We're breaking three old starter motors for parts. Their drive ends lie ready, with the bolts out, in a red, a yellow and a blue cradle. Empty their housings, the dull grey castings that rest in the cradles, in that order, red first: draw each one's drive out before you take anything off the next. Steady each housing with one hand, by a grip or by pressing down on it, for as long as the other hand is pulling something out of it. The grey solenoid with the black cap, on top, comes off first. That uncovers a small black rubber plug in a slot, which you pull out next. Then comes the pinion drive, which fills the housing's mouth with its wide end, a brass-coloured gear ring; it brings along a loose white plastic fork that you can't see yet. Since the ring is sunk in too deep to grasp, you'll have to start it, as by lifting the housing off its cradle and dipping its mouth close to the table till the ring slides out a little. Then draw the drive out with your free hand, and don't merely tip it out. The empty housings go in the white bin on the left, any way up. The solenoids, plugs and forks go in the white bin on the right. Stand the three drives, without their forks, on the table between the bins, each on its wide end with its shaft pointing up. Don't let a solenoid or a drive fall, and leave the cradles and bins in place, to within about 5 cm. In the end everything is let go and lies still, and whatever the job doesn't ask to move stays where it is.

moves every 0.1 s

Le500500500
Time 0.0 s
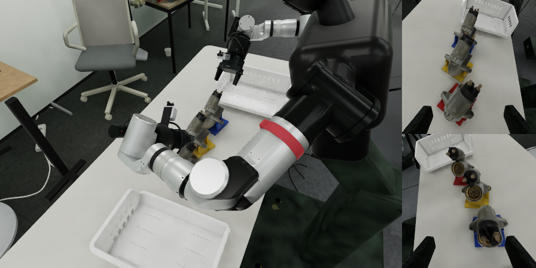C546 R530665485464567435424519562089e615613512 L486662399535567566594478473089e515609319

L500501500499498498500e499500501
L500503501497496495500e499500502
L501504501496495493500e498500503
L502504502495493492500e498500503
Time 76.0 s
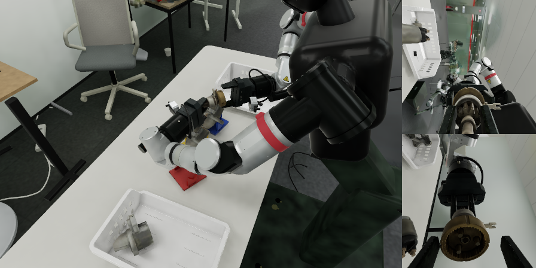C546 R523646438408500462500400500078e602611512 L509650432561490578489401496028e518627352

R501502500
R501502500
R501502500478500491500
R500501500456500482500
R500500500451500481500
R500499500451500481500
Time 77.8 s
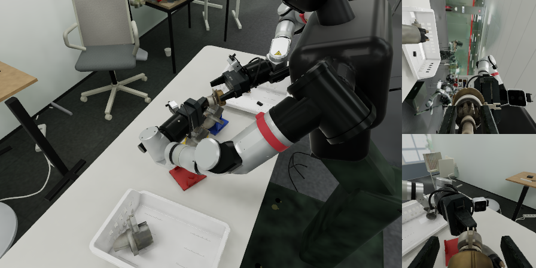C546 R516639435410525465464500593072e596603514 L508649432561490579489401496028e518627353

R489493496499500500472
R490496496500500501484
R495497497500500501460
R498498499500500501460
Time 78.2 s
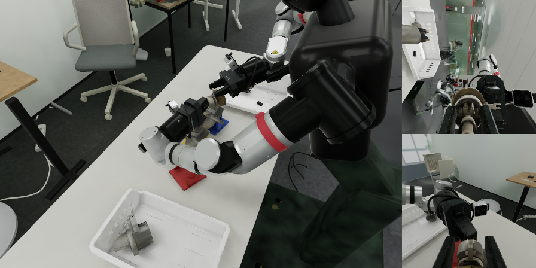C546 R514637434410524465464500593027e594603513 L508649432561490579489401496028e518627353

R499498500500500500464
R499498500500500500483
R499498500500500500493
R499499500500500501493
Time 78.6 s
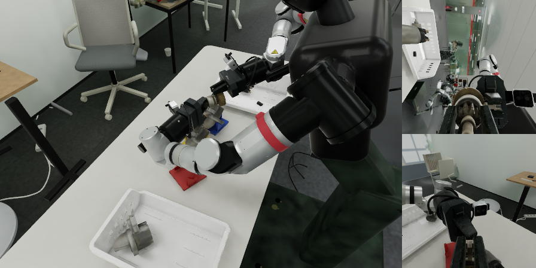C546 R513637433410524465464500593008e594603513 L508649432561490579489401496028e518627353

R499499500500500501493
R500494500
R500488500
R499483500
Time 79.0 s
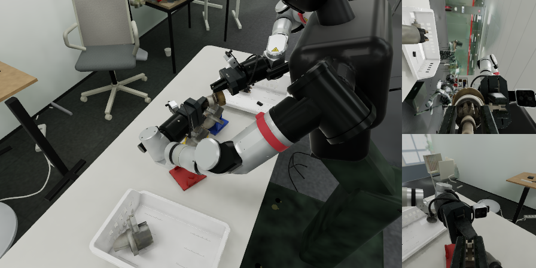C546 R513634433410524465464501593008e593601514 L508649432561490579489401496028e518627353

R499484500
R499484500
R500484500
R500488501
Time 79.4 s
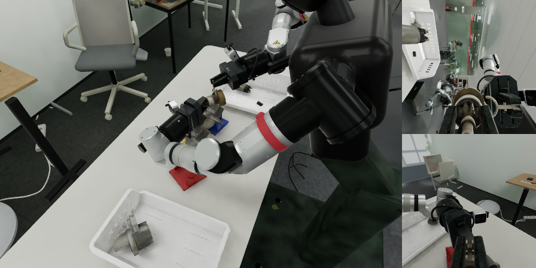C546 R513629433410524465464501593008e592598515 L508649432561490579489401496028e518627353

R500494501
hold
hold
hold
R498500504e502499501
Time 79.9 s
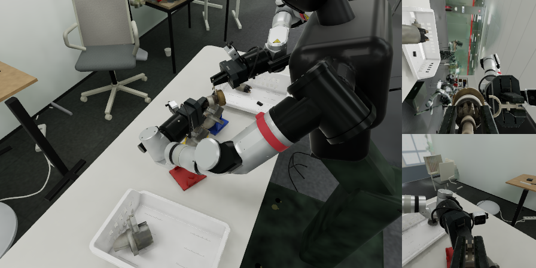C546 R513627434410524465464500593008e593597515 L508649432561490579489401496028e518627353

R492501515498502502493e510500503
R486505531497505503493e520501506
R485513547498506502493e529501507
R488521560499506501493e536498508
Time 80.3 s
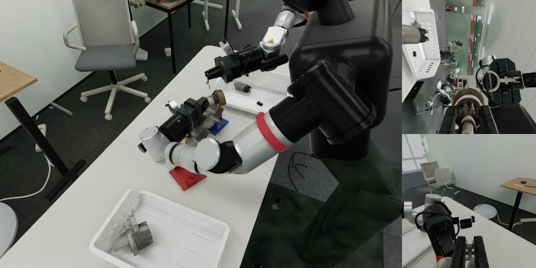C546 R507629446407518468468503595008e601596517 L508649432561490579489401496028e518627353

R495532573502506498493e541494508
R506542581506505493493e542491506
R518550586510505488493e541487505
R529554587511505484493e537484503
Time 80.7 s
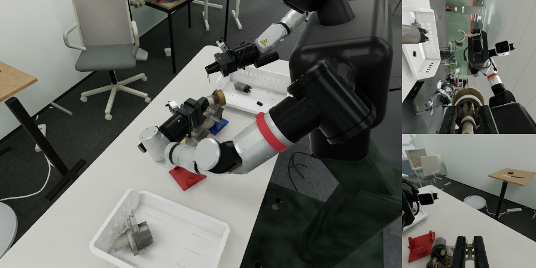C546 R508642474407527474473498596008e615593520 L508649432561490579489401496028e518627353

R537553584511505482493e531483501
R540546575511505482493e524483500
R536535559509504484493e517486500
R524520537505503490493e510491500
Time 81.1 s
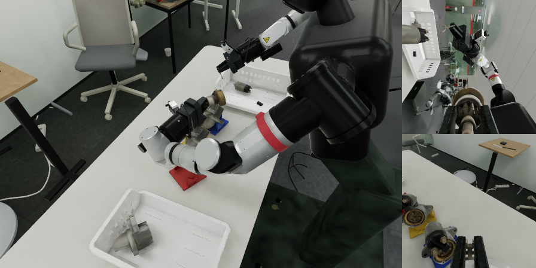C546 R523661505416552486477490597008e625587520 L508649432561490579489401496028e518627353

R511509516502502496493e504496500
R504504504
R501502501
hold
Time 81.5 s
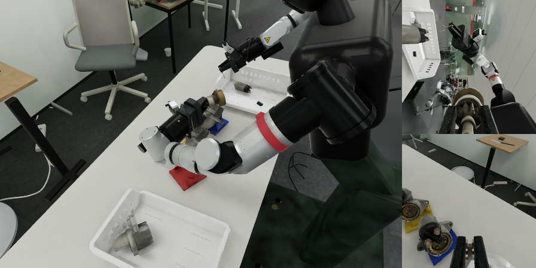C546 R524662507417554487478489597008e626586520 L508649432561490579489401496028e518627353

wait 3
R505509502500500497493e500503500
R517532511499502491493e503512498
R536560524499504484493e509525494
R562585534499508476493e516535489
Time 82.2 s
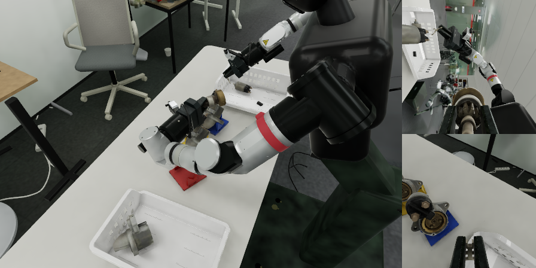C546 R534678514426567490479492598008e628592519 L508649432561490579489401496028e518627353

R590598538497513470493e522538484
R619605541498517464493e528540479
R583565522498512477493e520524485
R576545512498511481493e518517486
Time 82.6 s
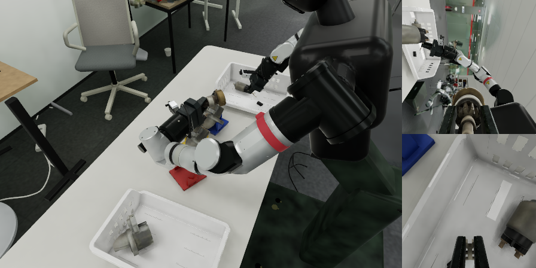C546 R569710528456590499495499600008e637604513 L508649432561490579489401496028e518627353

R587544515499513478493e519517485
R582538508498511481493e517513486
R533514500499505493493e508506494
R505502500
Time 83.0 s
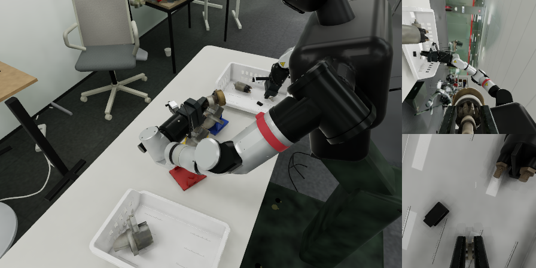C546 R593721531475597502507500600008e641608509 L508649432561490579489401496028e518627353

hold
hold
hold
L502503500499501502490e499499500
L506513502496502507490e498498498
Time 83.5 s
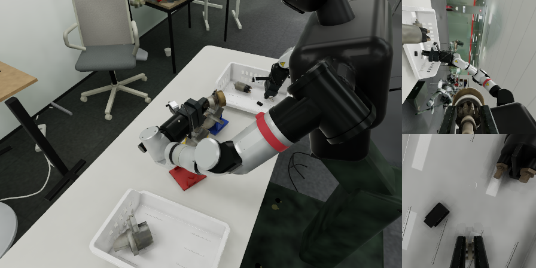C546 R593721531475597502507500600008e641608509 L509651432562493578491400497028e518627352

L511525502492505515490e497497495
L515536500490508523490e495495493
L517545497490510529490e494494490
L517554490489513534490e493492488
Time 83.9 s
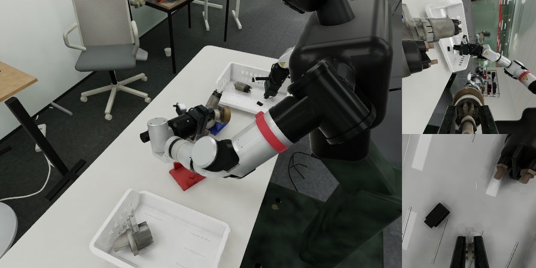C546 R592721531475597502507500600008e641608509 L514665433567521571521403510028e517625350

L515559483491517538490e493491487
L511558477494520540490e493490486
L508554474497523540490e493489484
L507548472501526539490e493489484
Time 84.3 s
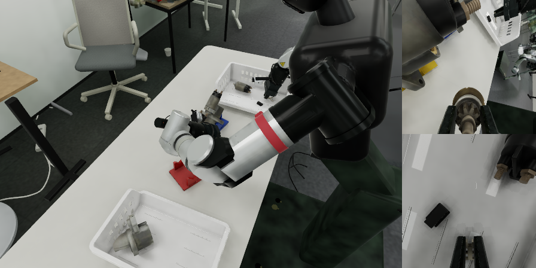C546 R592721531475597502507500600008e641608509 L519690424557565549573432505028e514622344

L508540472504528536490e494488483
L511531474507529532490e495488483
L515522478509529527490e495488484
L519514481510527522490e496489485
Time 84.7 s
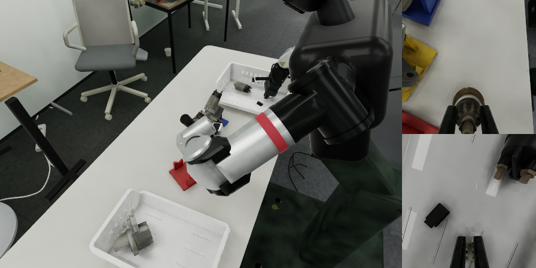C546 R592721531475597502507500600008e641608509 L525704414536586536590479461028e512617337

L521508484511524516490e497490486
L521503487510520511490e498492488
L517501490507514508490e498493492
L511499495504508505490e499496495
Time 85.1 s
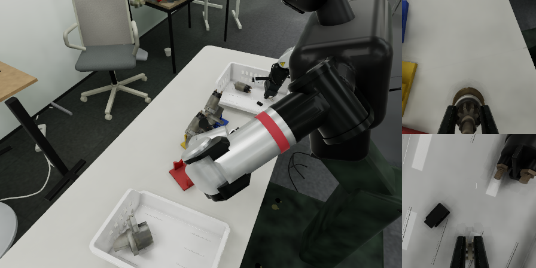C546 R592721531474597502507500600008e641608509 L532706409532587538579498439028e511614333

L504499498502503502490e500498498
hold
hold
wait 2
L500505500
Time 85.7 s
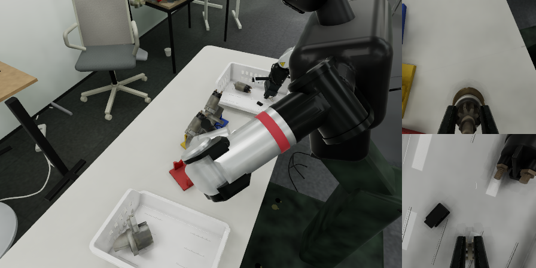C546 R592721531474597502507500600008e641608509 L533706409532587539578500437028e511613332

L500509500
L501510499
R501500500500500500519 L501505500500500499529
R500500500500500500519 L501502500500500500529
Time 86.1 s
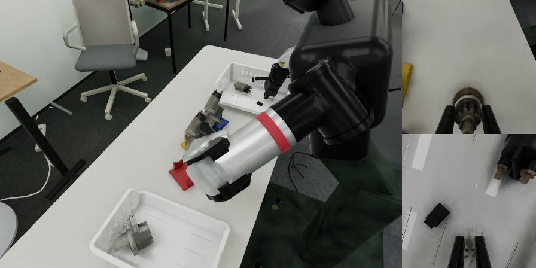C546 R592721531474597502507500600018e641608509 L533708409532586539577500437041e512615333

R500500500500500500514 L500501500500500500524
L501501499500500500506
hold
hold
